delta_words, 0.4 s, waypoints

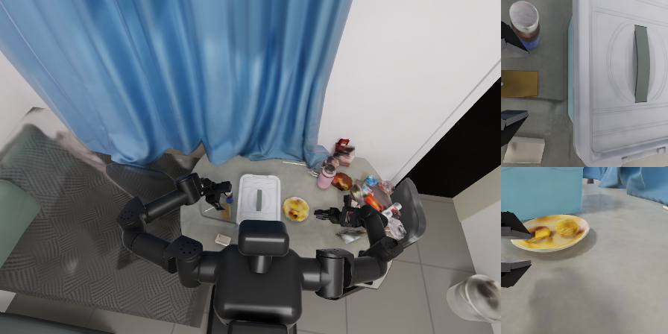R 384 1352 576, -75 58 32, 54 81 -23, 25. L -132 1242 591, 45 89 -4, -8 0 -100, 61. Camera 1410, 1 84 55, 100 -1 0

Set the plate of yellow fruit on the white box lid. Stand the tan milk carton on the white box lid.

R left 34 down 28 away 15 tipaway 0 close 1 L right 10 down 48 ccw 1 open 1
